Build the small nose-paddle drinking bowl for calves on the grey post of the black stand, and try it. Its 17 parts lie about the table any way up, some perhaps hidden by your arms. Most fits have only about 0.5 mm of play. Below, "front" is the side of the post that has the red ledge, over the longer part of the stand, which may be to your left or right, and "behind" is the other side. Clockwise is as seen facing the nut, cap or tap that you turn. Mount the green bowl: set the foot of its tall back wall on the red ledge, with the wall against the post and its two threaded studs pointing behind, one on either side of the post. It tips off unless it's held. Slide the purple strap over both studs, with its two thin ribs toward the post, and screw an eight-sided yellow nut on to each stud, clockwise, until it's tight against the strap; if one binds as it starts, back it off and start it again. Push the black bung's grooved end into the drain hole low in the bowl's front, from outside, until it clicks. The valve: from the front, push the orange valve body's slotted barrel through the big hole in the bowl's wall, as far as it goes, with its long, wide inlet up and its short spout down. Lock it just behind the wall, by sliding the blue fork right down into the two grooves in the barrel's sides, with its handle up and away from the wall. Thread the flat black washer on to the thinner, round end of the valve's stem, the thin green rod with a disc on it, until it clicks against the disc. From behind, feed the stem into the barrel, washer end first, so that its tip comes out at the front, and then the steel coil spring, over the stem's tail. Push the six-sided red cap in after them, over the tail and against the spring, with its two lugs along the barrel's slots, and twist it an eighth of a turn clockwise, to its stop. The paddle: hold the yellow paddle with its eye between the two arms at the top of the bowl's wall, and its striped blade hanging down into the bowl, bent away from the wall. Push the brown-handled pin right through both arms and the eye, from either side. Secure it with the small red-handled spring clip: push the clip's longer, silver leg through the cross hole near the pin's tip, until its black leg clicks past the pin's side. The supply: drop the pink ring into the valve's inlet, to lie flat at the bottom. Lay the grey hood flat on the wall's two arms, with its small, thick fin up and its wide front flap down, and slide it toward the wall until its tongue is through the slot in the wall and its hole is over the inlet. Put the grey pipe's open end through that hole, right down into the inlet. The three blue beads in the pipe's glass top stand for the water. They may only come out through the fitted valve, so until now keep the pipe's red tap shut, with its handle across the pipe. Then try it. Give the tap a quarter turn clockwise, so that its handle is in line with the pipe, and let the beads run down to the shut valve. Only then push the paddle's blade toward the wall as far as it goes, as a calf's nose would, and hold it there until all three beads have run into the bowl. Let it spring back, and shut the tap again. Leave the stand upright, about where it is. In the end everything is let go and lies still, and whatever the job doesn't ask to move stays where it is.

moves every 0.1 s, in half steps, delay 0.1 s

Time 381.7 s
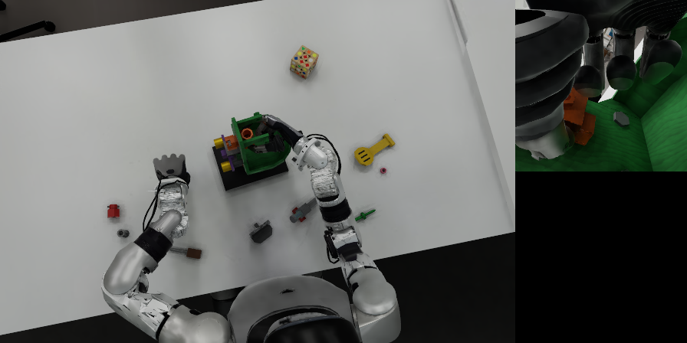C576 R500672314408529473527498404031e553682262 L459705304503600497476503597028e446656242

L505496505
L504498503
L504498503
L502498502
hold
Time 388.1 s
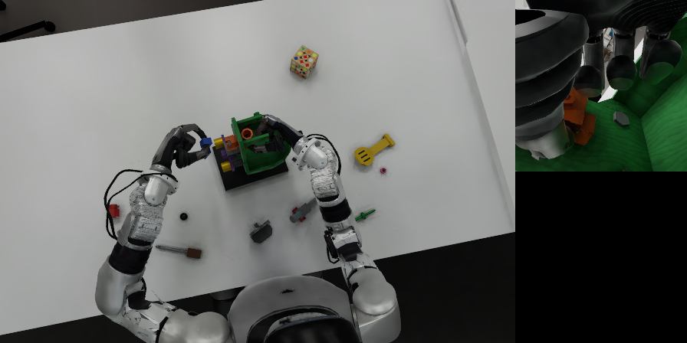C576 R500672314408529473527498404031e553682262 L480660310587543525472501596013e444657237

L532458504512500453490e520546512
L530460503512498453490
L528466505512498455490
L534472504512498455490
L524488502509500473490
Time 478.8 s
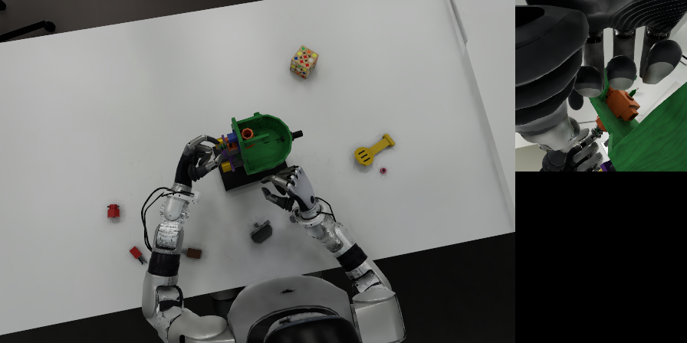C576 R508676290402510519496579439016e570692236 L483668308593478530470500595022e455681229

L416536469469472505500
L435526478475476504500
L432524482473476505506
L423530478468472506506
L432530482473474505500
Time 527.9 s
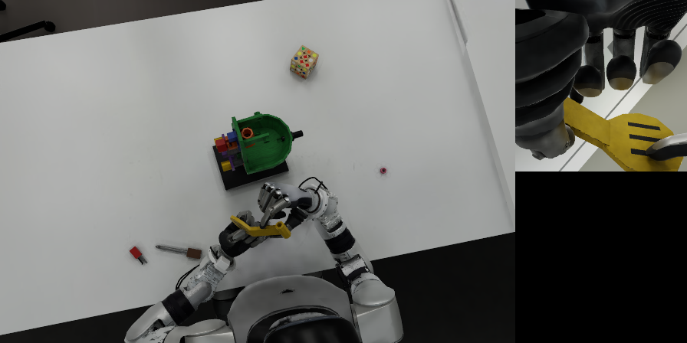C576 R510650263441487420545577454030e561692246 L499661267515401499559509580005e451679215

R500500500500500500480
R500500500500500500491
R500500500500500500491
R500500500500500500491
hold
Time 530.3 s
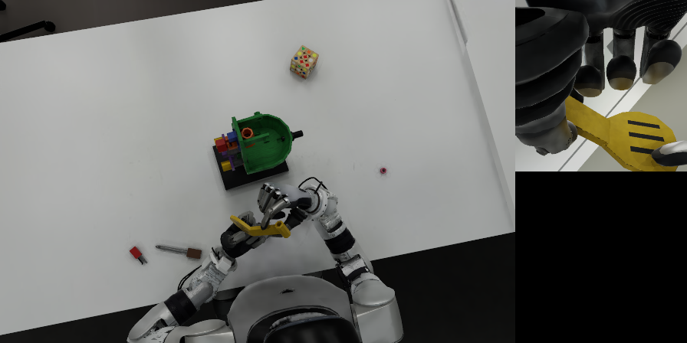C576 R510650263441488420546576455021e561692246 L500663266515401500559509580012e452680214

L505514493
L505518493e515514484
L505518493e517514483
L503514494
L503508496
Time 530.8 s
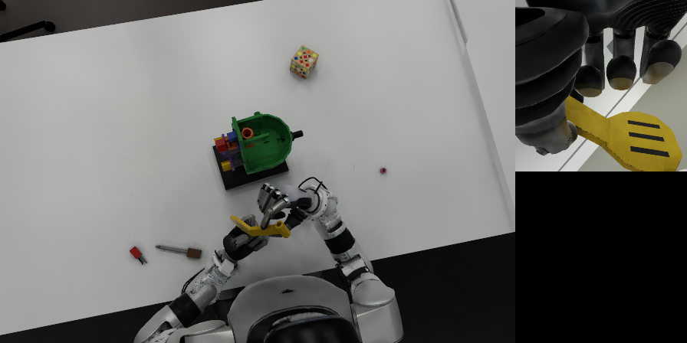C576 R510650263441488420546576455021e561692246 L501666265515401500559509580012e454682212

L502504498
hold
hold
hold
R521476532496510489490
R541450564490518476490
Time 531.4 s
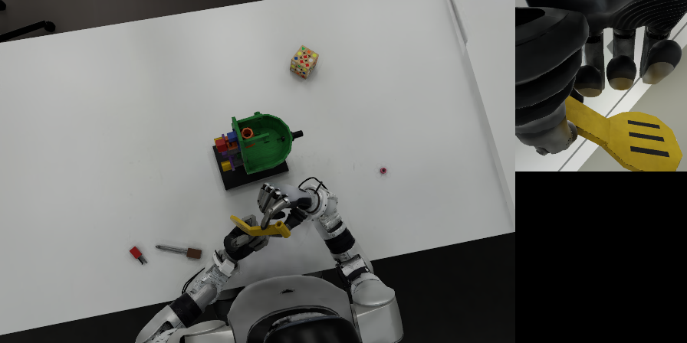C576 R510650264441488420547576454021e562691247 L501667265515401499559509580012e454683212

R551440576487524471490
R550444572486522475490
R537460553489518484490
R537466553487520481490
R540470558486522477490
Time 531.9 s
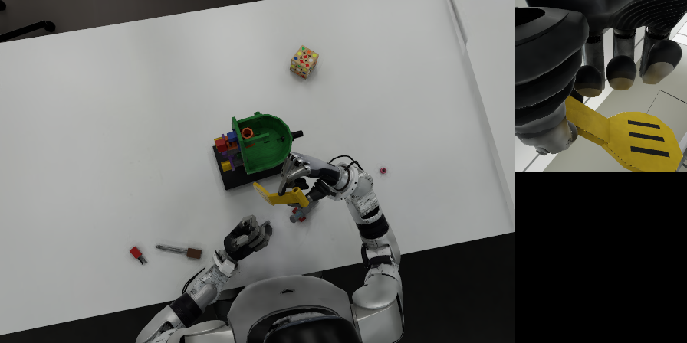C576 R518642277428497431554561442021e574683255 L501667265515401499559509580012e455683212

R539474564487526471490
R537480564487528471490
R529494562485528471490
R525500562485528471490
R518506560487528471490
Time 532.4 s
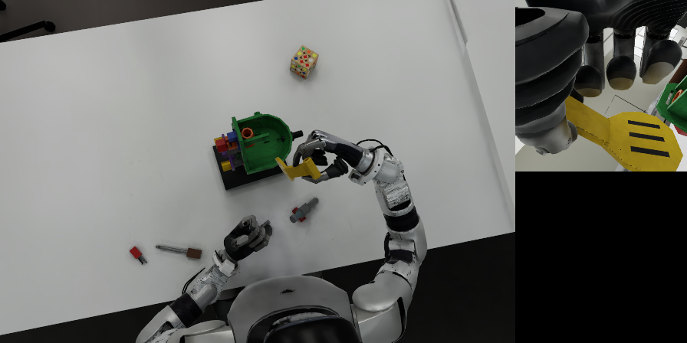C576 R524640290418511444555541427021e583673258 L501667265515401499559509580012e455683212

R509514561488530467490
R499524563488530465490
R494530566488532465490
R485534570488532467490
R479536573488532465490
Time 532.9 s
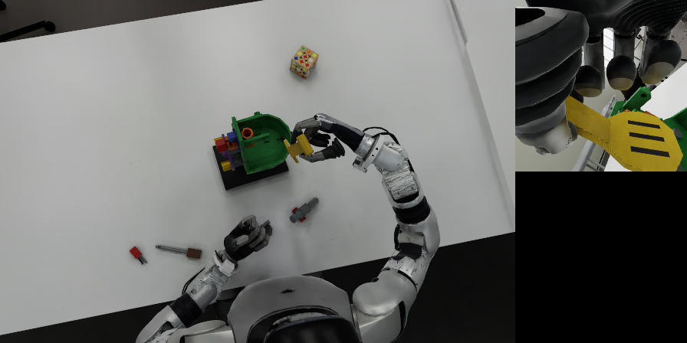C576 R523645301414528458548520415021e585665262 L501667265515401499559509580012e455683212

R488524555492522478490
R484524554493522481490
R477524559494522479490
R475518559496522479490
R482528554495520481490
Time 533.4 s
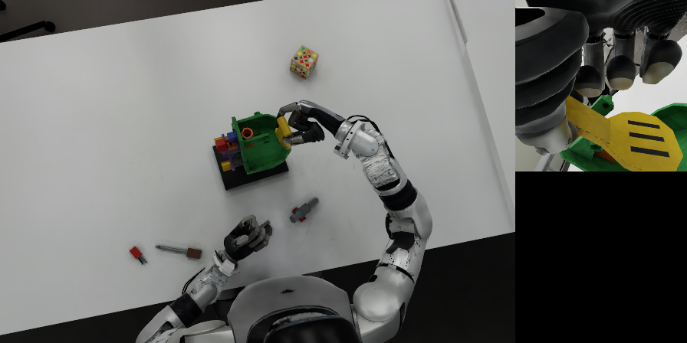C576 R516653312416542467539504408021e579660268 L501667265515401499559509580012e455683212

R483534548497518485490
R492520535499514492490
R500516522503510496490
R506516513506506501490
R502518511506504503490
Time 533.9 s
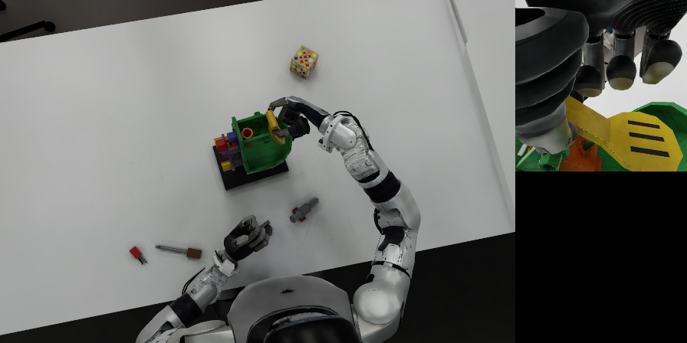C576 R513662318418549471532497405021e574660271 L501667265515401499559509580012e455683212

R502512511506504503490
R502506511506504503490
R506498511506504501490
R504496509506504503490
R504498509506504503490
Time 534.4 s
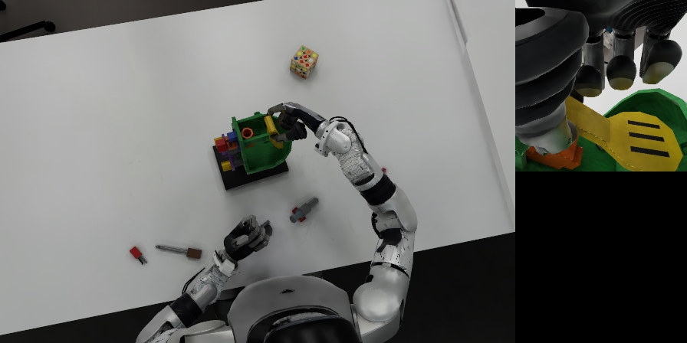C576 R512668318418549471532497405021e574663270 L501667265515401499559509580012e455683212

R504500509506504503490
R504498511506504503490
R504498511506504501490
R504494511506504501490
R504488511506504503490
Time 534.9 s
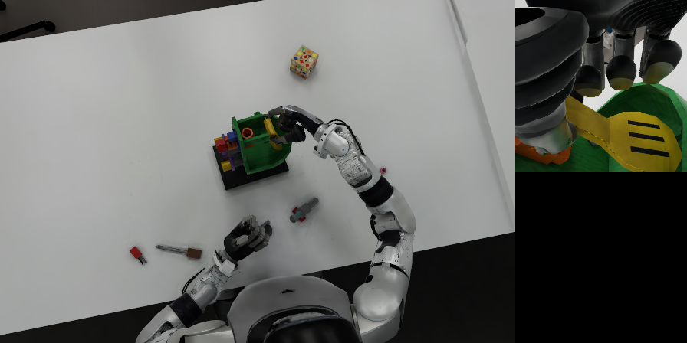C576 R512671318418549471531497405021e574665269 L501667265515401499559509580012e455683212

R506484511504504503490
R506484511
R506484509504504503490
R506482509506504503490
R506484509506502503490
R505488507
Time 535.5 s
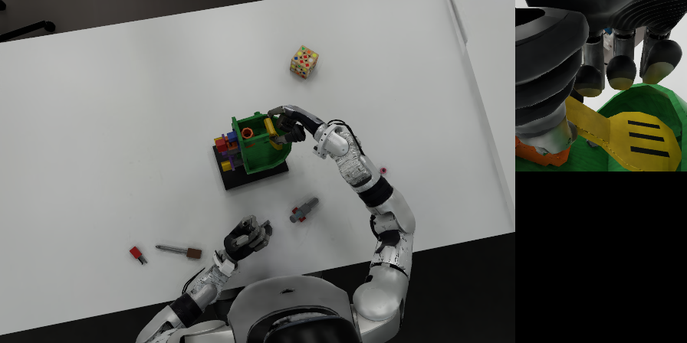C576 R512671318417549472531498405021e574665269 L501667265515401499559509580012e455683212

R503492505
R502496502
hold
hold
hold
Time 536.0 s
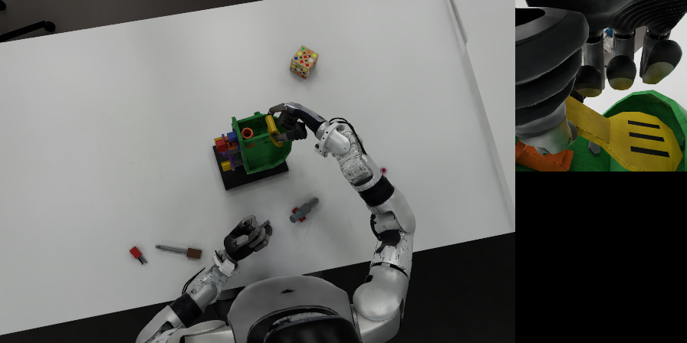C576 R512669319417548473530499405021e574665270 L501667265515401499559509580012e455683212

hold
R498498498500500498490
R496496497
R494498497499500496490
R494500497
R493504495
R491506492
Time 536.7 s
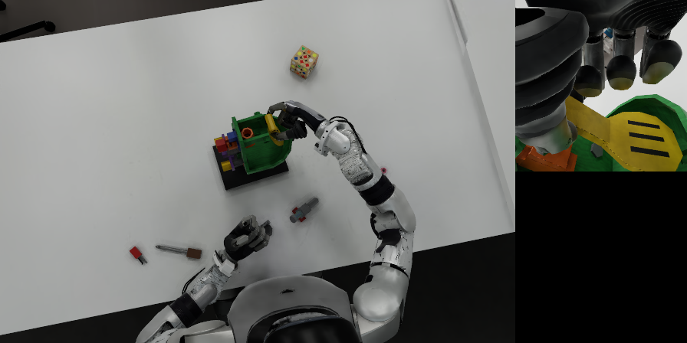C576 R512668319417550474530499404021e574664270 L501667265515401499559509580012e455683212

R491504494
R489504494
R489504494
R489504494
R489504494
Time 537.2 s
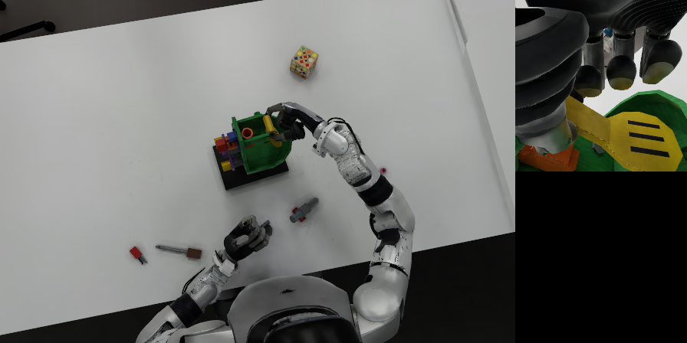C576 R511668318417550474530499405021e573664270 L501667265515401499559509580012e455683212

R489504496
R491504496
R492504497
R496506497
R496506497
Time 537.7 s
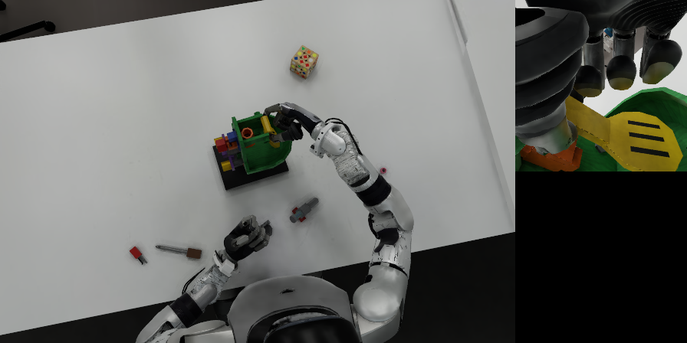C576 R510668318417550473530499405021e573664270 L501667265515401499559509580012e455683212

R496506497
R496504497
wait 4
R498500500502500498490
R494502499503500494490
R492502499503500492490
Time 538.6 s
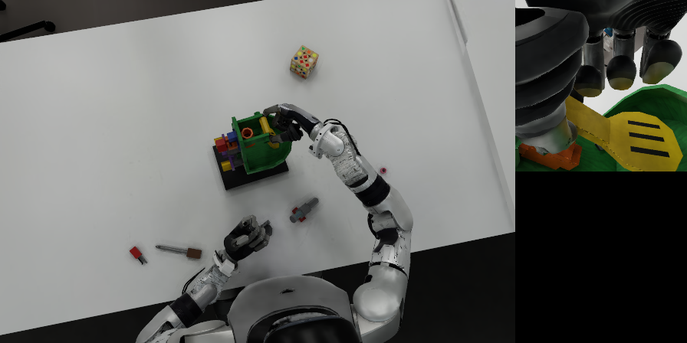C576 R509669318418551473530499405021e572664271 L501667265515401499559509580012e455683212

R492500499503500492490
R494498499
hold
hold
R500496502
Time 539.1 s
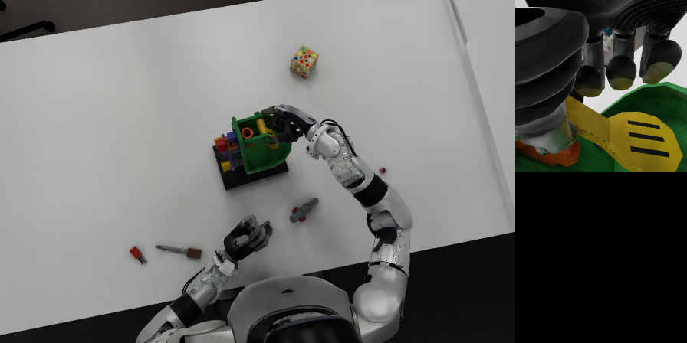C576 R508669317420554474530499405021e572664271 L501667265515401499559509580012e455683212

R500496502
hold
hold
hold
L492500497512500510500
L485502495524500523500
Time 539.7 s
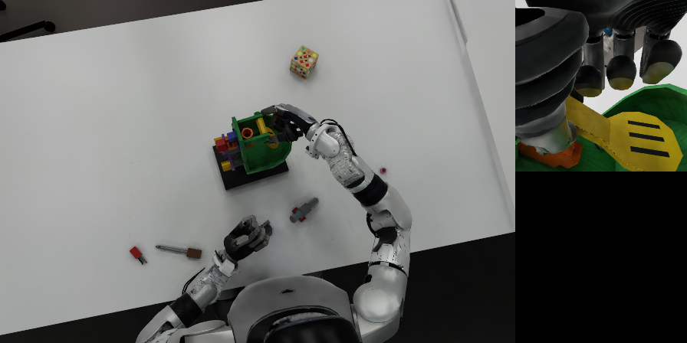C576 R508669318420554474530499405021e571663271 L501667265516401499559508580012e454682212

L477504492531500532505
L474506489532498534505
L470508484532498536505
L468508484532496536500
L465510481532496538505
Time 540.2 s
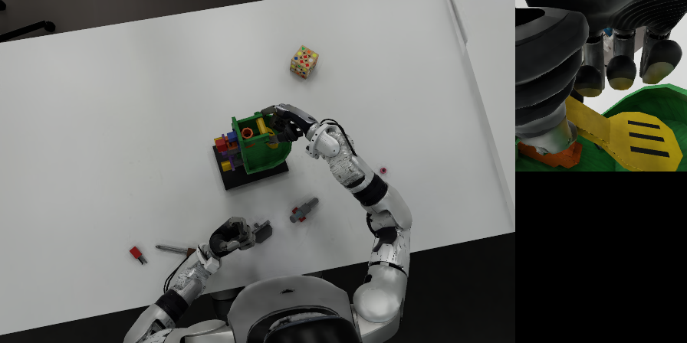C576 R508669318420554474530499405021e571663271 L496668262537410479558505581015e450677213

L463512479532496538500
L462516477529496540505
L462518475527494540500
L460518474527494541500
L458520474527494541500
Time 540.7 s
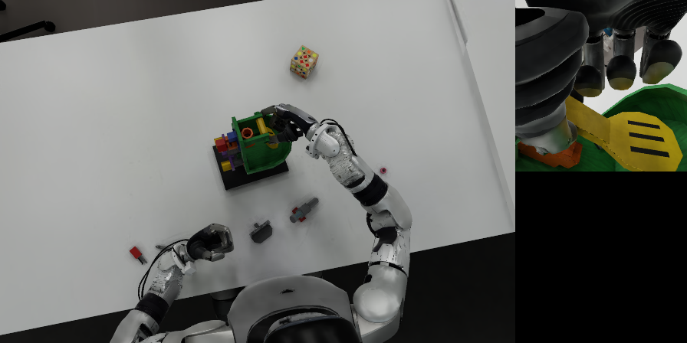C576 R508669318420554474530499405021e571663271 L489671256561430463555504583019e445670211

L458520476527494541505
L458522476527492541505
L458522476527492543505
L456524476524492545500
L458524476524492545500
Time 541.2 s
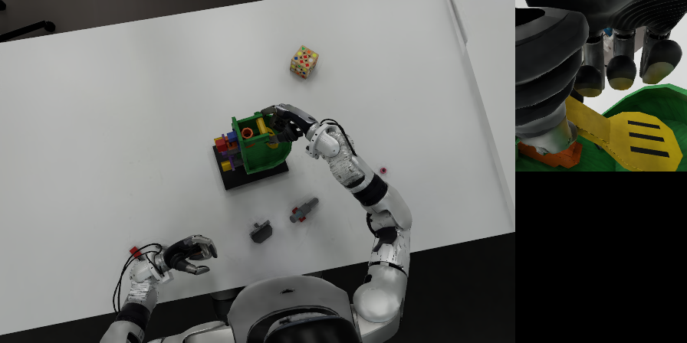C576 R508669318420554474530499405021e571663271 L481676250580459456551505586022e443664208

L458524476524492545500
L459524478522492545505
L459524480522492547505
L460524483522492547505
L460526485522490547500
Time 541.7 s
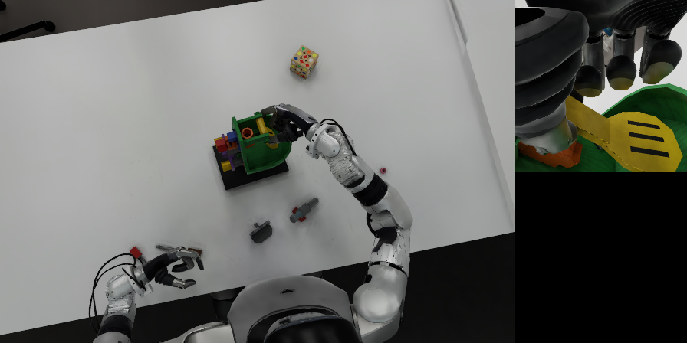C576 R508669318420554474530499405021e571663271 L473682243589493455545508589025e442658205

L462526487522490547505
L461524489522492547500
L465524492520492548500
L467524494520492548500
L470524495520492548500
